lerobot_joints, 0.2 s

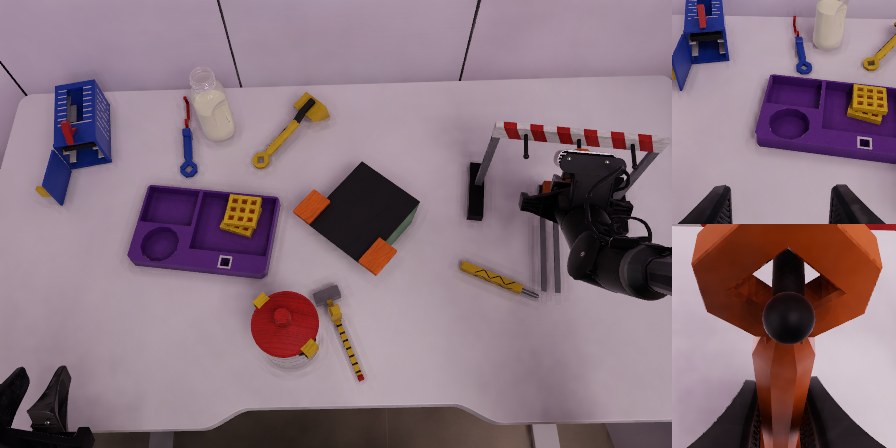R joints 4 104 -37 25 -29 -17, 421 -311 98, 81 -12 -58, -14 -99 0, 14. L joints -1 2 -32 2 62 -4, 111 314 275, 88 1 -48, 2 -100 0, 35. Camera -6 7 850, 44 2 -90, -1 -100 -3
{"right_j1.pos": 3.7, "right_j2.pos": 104.2, "right_j3.pos": -37.2, "right_j4.pos": 24.5, "right_j5.pos": -28.6, "right_j6.pos": -17.1, "right_grip.pos": 14, "left_j1.pos": -0.7, "left_j2.pos": 1.5, "left_j3.pos": -31.7, "left_j4.pos": 2.4, "left_j5.pos": 61.9, "left_j6.pos": -3.6, "left_grip.pos": 36}

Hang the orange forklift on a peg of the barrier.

{"right_j1.pos": 3.3, "right_j2.pos": 105.5, "right_j3.pos": -38.7, "right_j4.pos": 24.0, "right_j5.pos": -28.5, "right_j6.pos": -17.3, "right_grip.pos": 0, "left_j1.pos": -0.7, "left_j2.pos": 1.5, "left_j3.pos": -31.7, "left_j4.pos": 2.4, "left_j5.pos": 61.9, "left_j6.pos": -3.6, "left_grip.pos": 36}
